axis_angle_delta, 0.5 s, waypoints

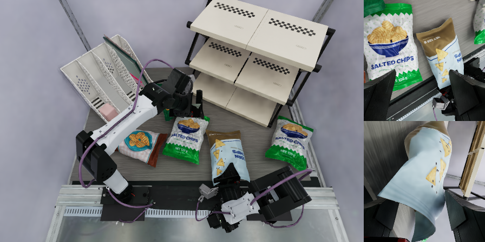R 99 -150 69, 94 14 -30, 30 3 95, 75. L 281 10 234, 34 -51 -79, -27 -86 43, 86. Camera -126 32 914, 49 3 -87, 1 -100 -2

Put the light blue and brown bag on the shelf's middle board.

right position: 0.0 0.0 8.0; rotation: 0.04 -0.96 -0.27 0.9; gripper: 6.4
left position: 0.0 0.0 0.0
